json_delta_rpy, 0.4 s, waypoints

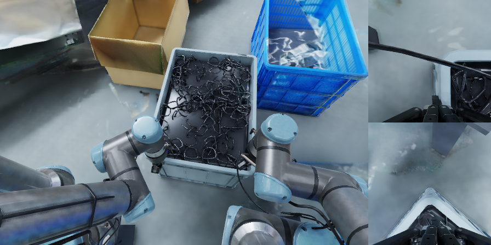R 253 -227 393, 0 1 -100, -51 86 0, 0. L 270 98 352, -1 0 -100, 99 -17 -1, 0. Camera 52 -19 1126, 45 3 -89, 1 -100 -3

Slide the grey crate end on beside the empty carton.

{"right": {"position": {"x": -13.3, "y": 30.7, "z": -0.5}, "rotation": {"roll": -0.4, "pitch": 0.1, "yaw": 15.7}}}
